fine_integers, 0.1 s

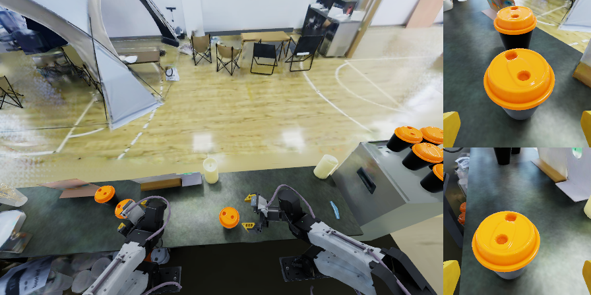R 193 -79 127, 25 91 -34, 97 -26 1, 94. L 227 399 111, 54 74 -40, 80 -59 -2, 94. Camera -61 28 850, 65 -3 -76, -7 -100 -2
19276,-7886,12676,-16853,-12972,-11860,9359,22681,39905,11114,-20347,-10140,-13212,9400

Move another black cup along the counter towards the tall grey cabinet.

17873,-7827,11305,-16727,-13108,-11346,9378,22668,39929,11135,-20326,-10141,-13211,9400
